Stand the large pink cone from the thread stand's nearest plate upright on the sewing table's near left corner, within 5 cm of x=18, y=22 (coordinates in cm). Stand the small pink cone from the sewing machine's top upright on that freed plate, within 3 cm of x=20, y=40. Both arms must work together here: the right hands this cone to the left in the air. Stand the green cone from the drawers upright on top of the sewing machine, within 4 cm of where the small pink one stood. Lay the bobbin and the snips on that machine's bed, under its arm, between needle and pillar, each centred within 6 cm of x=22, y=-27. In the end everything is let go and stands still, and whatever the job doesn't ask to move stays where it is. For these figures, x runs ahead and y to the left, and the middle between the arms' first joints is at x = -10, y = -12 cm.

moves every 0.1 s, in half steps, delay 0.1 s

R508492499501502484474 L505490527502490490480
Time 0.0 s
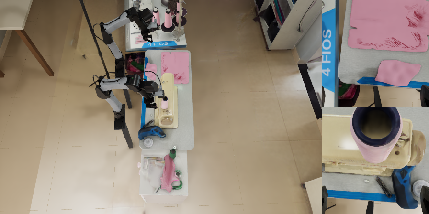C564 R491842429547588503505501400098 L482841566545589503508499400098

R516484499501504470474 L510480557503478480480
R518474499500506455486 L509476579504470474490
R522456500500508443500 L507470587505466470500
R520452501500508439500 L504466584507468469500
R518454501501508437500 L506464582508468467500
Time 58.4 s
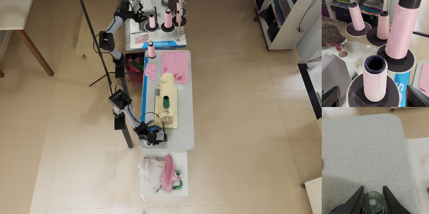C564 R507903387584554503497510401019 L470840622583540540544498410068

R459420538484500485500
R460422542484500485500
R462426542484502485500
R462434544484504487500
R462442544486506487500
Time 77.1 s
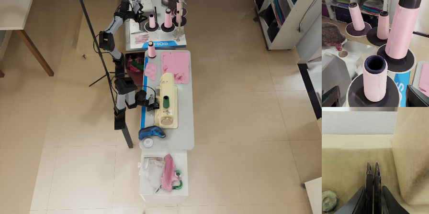C564 R499909454592538494495498400018 L470840622583540540544498410068

R520496512505496493500
R518498511505496495500
R516498511503496496500
R517498509
R515498509
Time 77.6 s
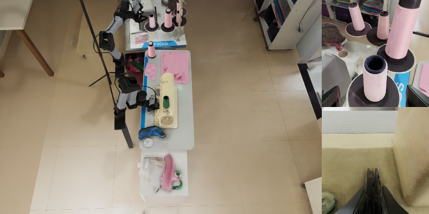C564 R499910454593537495495499400017 L470840622583540540544498410068

R515498509
R515498509
R515498509
R515498509
R513500508
R507500507502496500507
R501500506
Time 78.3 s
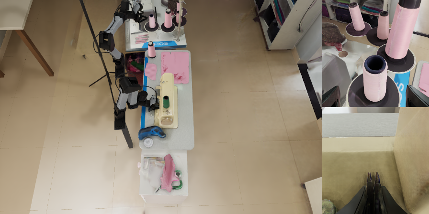C564 R501910454593536494494499400015 L470840622583540540544498410068

R499500506
R497502506500498500507
R497502504
hold
R498502500500500500507
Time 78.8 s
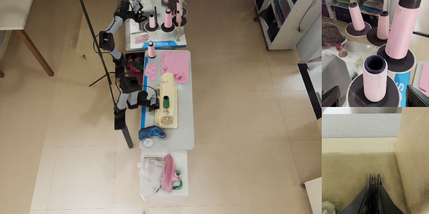C564 R502910454593536495495500400011 L470840622583540540544498410068

hold
hold
R498502498500500500507
hold
R496502497
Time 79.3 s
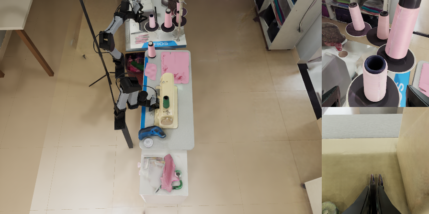C564 R502910455593536496496500400009 L470840622583540540544498410068

R497502495498502502507
R497502495
R496502497
R497502495498502502507
R497502495
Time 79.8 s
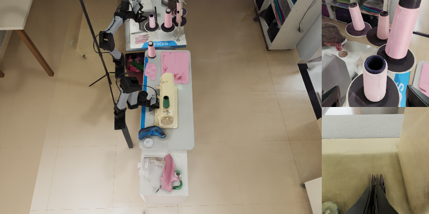C564 R502910455593536497496501400005 L470840622583540540544498410068

R497502495
R497502495498502502507
R499502496
R499502496
R499502494498502502507
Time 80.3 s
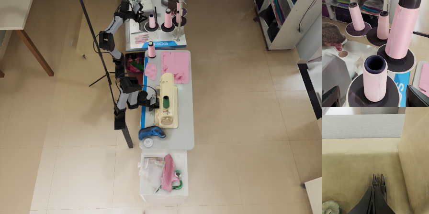C564 R502910455593536497497501400002 L470840622583540540544498410068

R499502494
R499504494
R499504494500502502507
R499502496
R493506495497502506490
R485508491494504511500
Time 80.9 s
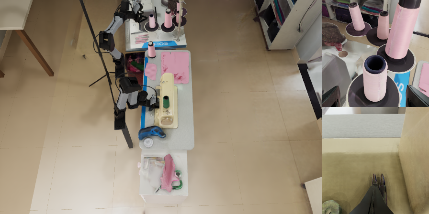C564 R501910455593536497497500400000 L470840622583540540544498410068

R479504490494504513540
R475502494494502513540
R475498506498498514527
R478488512502496513500
R487468514507500505500
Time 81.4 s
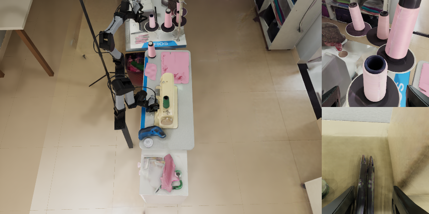C564 R496912452588546491495492401040 L470840622583540540544498410068

R489464514510500504500
R491466515511500504500
R493462515511500504500
R495456519512502502500
R494450523514502502500
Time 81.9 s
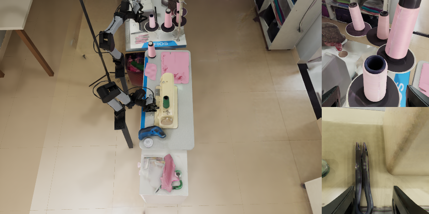C564 R489910451583555490495489401040 L470840622583540540544498410068

R494446523514502502500
R492440521516502503500
R496436524518502499500
R498434526519502497500
R501436529519502495500
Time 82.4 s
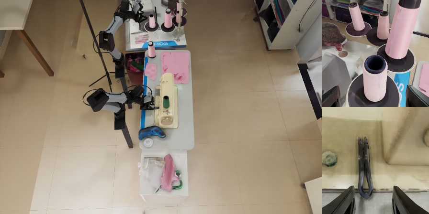C564 R484905451578561490496489401040 L470840622583540540544498410068

R505434529519502493500
R511436528520502491500
R513438529520502489500
R515440529520502487500
R517440531520500487500
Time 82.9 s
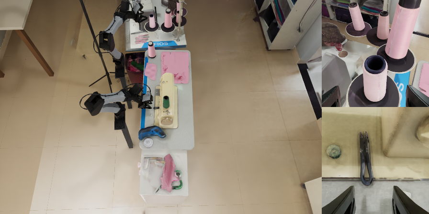C564 R480901452574567490496489401040 L470840622583540540544498410068

R522436534523500484500
R526430537523500482500
R528436537524500480500
R530440536524500480500
R531446534524500480500
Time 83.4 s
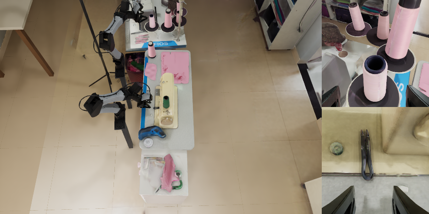C564 R479899452572569490496489401040 L470840622583540540544498410068

R533444534524500478500
R535444534524500478500
R535444534524500478500
R531448534522500479500
R525462529519500483500
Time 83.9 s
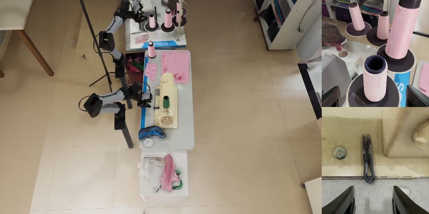C564 R480896453574567491495492400040 L470840622583540540544498410068

R517476521514498488500
R512486514510498492500
R507492509505498495500
R503498505
hold
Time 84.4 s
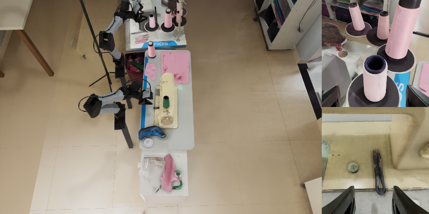C564 R483892456579562496495500400040 L470840622583540540544498410068

R498504500
R496506497
R496506497
R496506497
R496506497
R496506497
R496506497
R496506497
R496506497
R497506495
R499506496
R499504496
hold
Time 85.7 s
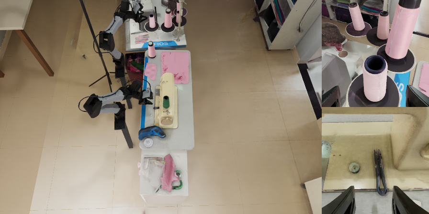C564 R483892457579562497496500400040 L470840622583540540544498410068

hold
hold
hold
hold
hold
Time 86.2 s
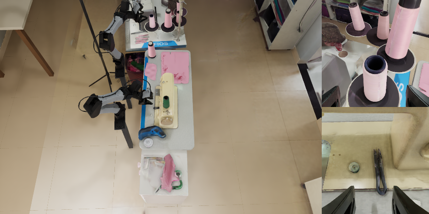C564 R483892457579562497496500400040 L470840622583540540544498410068

hold
hold
hold
hold
hold
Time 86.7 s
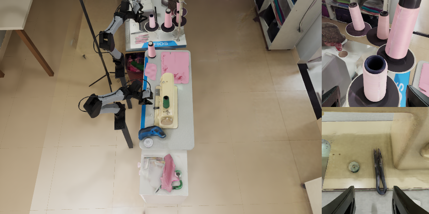C564 R483892457578562497496500400040 L470840622583540540544498410068

hold
